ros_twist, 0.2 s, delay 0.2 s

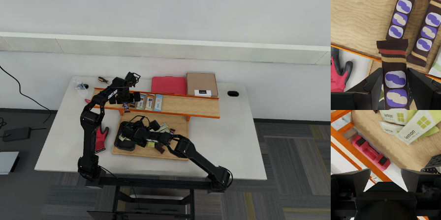R 311 64 178, 76 -20 -62, -29 74 -61, 63. L 437 235 242, 15 15 -98, 27 -96 -11, 28. Camera -164 -39 1213, 51 1 -86, 7 -100 3

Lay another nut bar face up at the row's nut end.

right_twist: {linear: {x: -0.001, y: -0.035, z: -0.044}, angular: {x: 0.34, y: 0.10, z: -0.29}}
right_gripper: {position: 0.064}
left_twist: {linear: {x: 0.124, y: 0.093, z: 0.001}, angular: {x: -0.09, y: -0.18, z: -0.35}}
left_gripper: {position: 0.013}
